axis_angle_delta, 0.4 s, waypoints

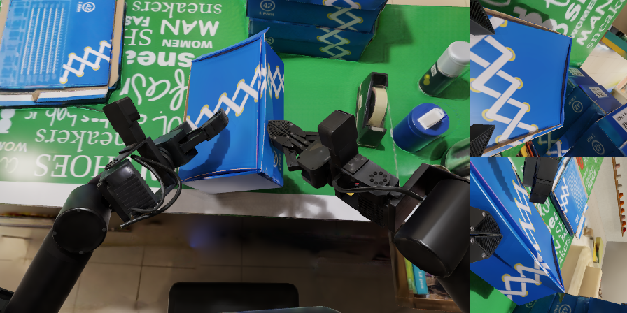R 442 -71 186, 66 58 -49, 66 -75 1, 0. L 481 60 152, 76 -46 -47, -5 -75 66, 103. Camera 161 -2 797, 34 1 -94, 3 -100 0

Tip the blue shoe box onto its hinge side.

right position: -0.2 2.9 1.4; rotation: 0.69 0.07 0.72 1.3
left position: -0.4 1.0 -1.2; rotation: 0.15 0.41 -0.90 1.2
